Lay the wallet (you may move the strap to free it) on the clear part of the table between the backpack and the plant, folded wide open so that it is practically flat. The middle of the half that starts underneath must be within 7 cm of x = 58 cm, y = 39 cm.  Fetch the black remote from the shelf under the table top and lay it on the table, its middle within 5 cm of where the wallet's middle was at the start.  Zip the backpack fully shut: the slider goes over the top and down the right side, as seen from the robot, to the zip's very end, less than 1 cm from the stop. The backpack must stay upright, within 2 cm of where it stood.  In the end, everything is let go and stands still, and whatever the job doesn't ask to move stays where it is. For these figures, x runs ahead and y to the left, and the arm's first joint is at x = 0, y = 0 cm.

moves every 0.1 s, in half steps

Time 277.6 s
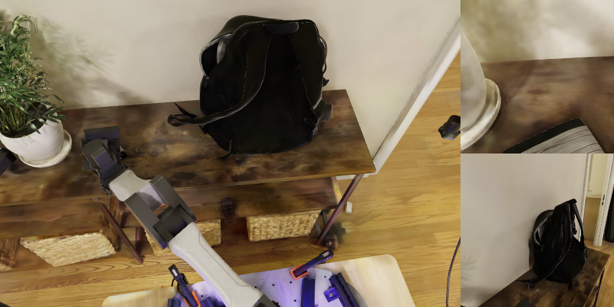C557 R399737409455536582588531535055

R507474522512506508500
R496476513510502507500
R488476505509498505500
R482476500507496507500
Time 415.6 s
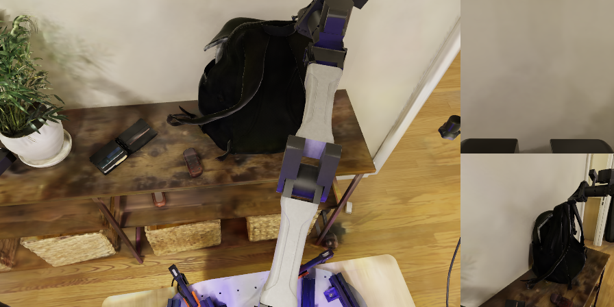C557 R547642453491507599586551504002

R562520518516512512498
R566524519513514512498
R570530518512514514498
R573536517512516514498
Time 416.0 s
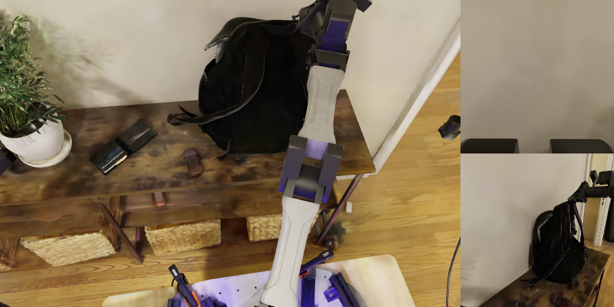C557 R547642454489503599583556507002

R576542517509516514498
R579546517508518515498
R579552517505520515498
R577552516505520512498
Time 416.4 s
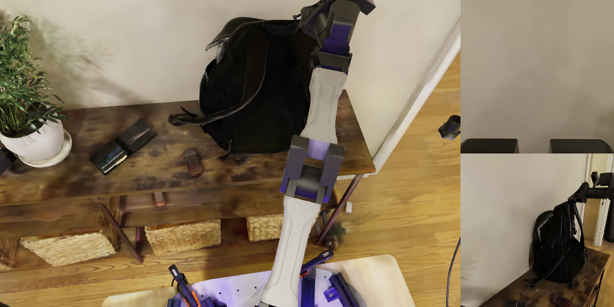C557 R549642454488500599580560509002

R580558516502520513498
R581562514502522513498
R581564514501522511498
R584570514499522513498
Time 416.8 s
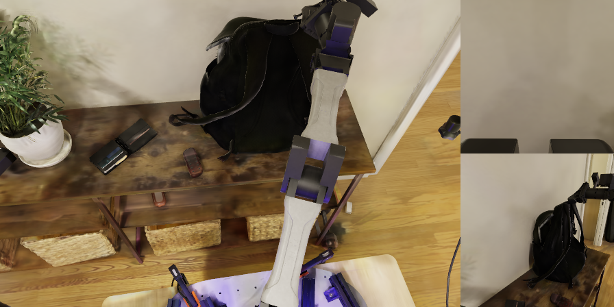C557 R549641455489498599577563510002

R587574514498522514498
R587576514498522514498
R584576514495522512498
R583576513495524509498
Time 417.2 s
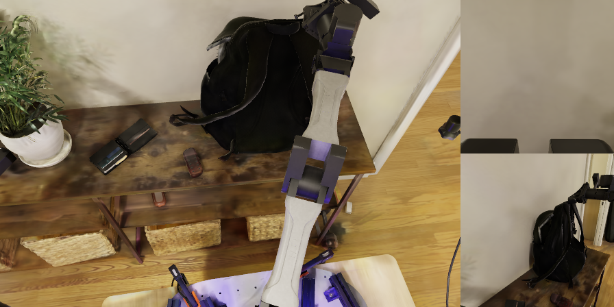C557 R550641455488496599575565512002

R581578511493524507498
R581578511492522506498
R578578511493522505498
R578578511493522505498
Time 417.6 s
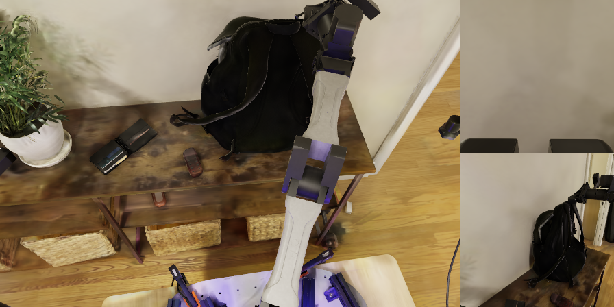C557 R551641455489495599574566512002

R578578511493522505498
R578578511493522505498
R570568509491524495498
R561558509492524485498
R554548508492524476498
R546540506494524468498
R539530505494524462498
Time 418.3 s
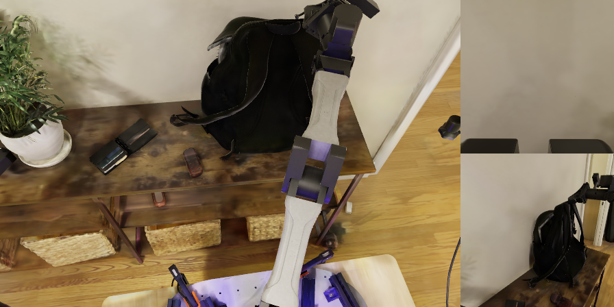C557 R551641455490495599579561511002

R531520504492524461498
R520510502492522458498
R508498500492518458498
R507498498494514468498
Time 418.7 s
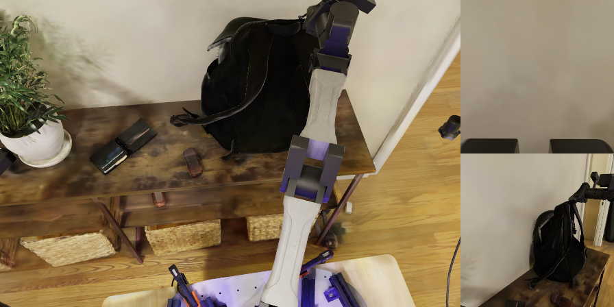C557 R553642456495497600587549506002

R508496497496512478498
R503494497498508485498
R496490496499504489498
R491486498501500493498
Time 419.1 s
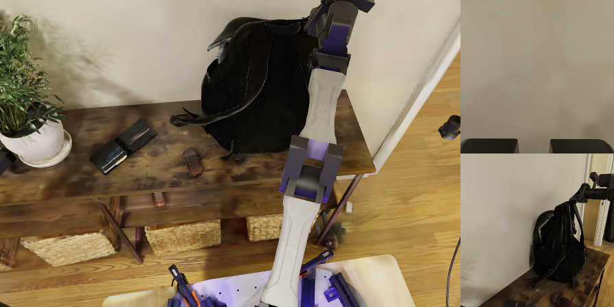C557 R555643456500500600591542500002

R490484496501500493498
R487484496
R487482496
R486482498
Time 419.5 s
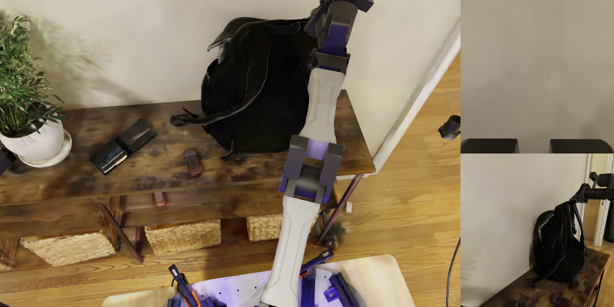C557 R555643455501501600592540499002

R487482499
R490484499
R493484499
R494486500
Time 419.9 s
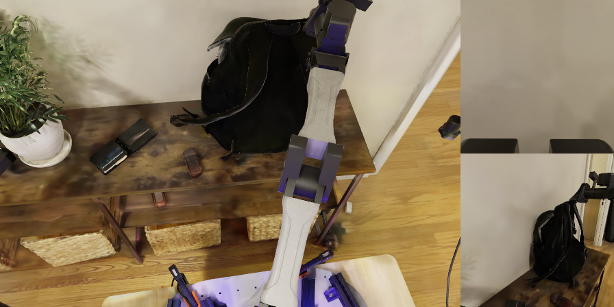C557 R555643455501502600592539498002

R494486500
R494486500
R494486500
R494486500
R497486500
R497488500
R497488500
R497488500
R497488500
R497488500
R497488500
R497488500
R501490501504498501498
R504492501504498504498
R509494502506498505498
R514496502506498505498
R517500502507498507498
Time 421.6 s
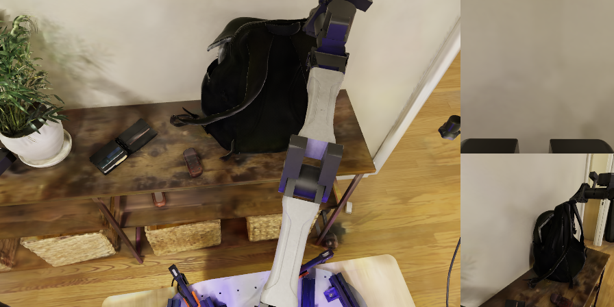C557 R554643455501502600591541498002

R521502503507498507498
R526504504509498508498
R529508504508500510498
R533510505508502510498
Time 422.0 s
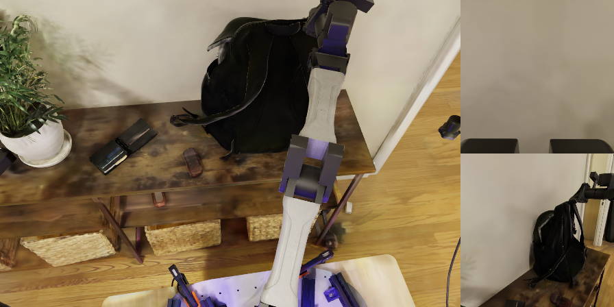C557 R554643455500501600590544500002

R537514507508502510498
R540518506509504511498
R540520509509504511498
R542524511508504512498
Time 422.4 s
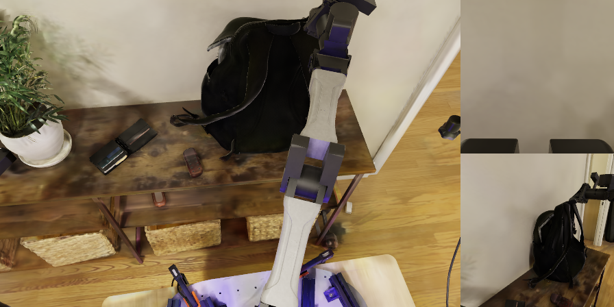C557 R554643455499500600588548501002

R544526510508504512498
R544526510508504510498
R543526509507504507498
R542524511506506503498
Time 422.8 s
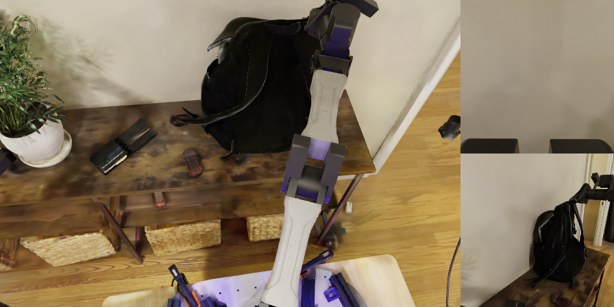C557 R555643455499499600585552502002

R542524511506506500498
R542524511506506500498
R542524511506506500498
R539524508506506500498
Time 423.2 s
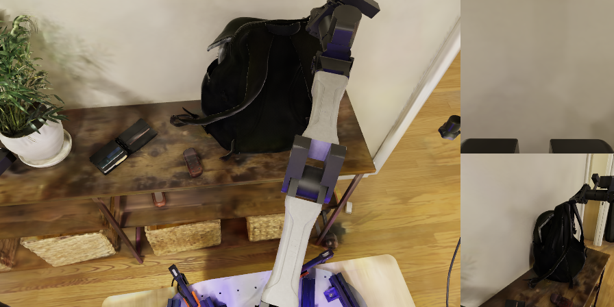C557 R556643456497496600585553504002

R533524505501508499498
R528522501499508499498
R523518502497508500498
R521518500497508500498
